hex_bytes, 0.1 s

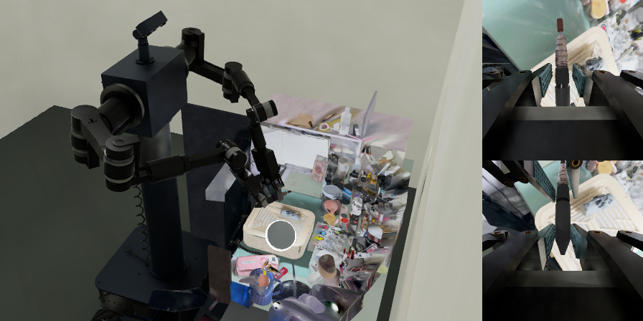R 79 1183 1453, 39 88 27, 58 -1 -81, 25. L 138 1189 1496, 30 95 -13, 54 -28 -79, 33. Camera 1321, 0 56 83, 100 0 0

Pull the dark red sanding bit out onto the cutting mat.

800800800800800800FFF85F80180D8067C87E397C
